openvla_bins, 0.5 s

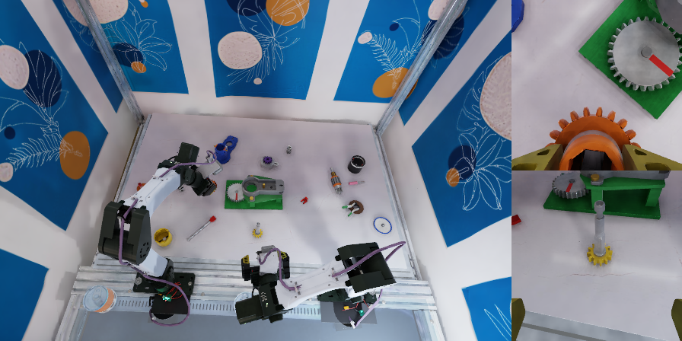R 24 282 866, -15 -46 87, 99 -10 12, 93. L -181 52 1011, 32 22 92, 65 65 -39, 35. Camera 991, 3 -55 -84

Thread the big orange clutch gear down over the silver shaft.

128 128 128 128 128 128 255 158 147 98 126 155 167 59
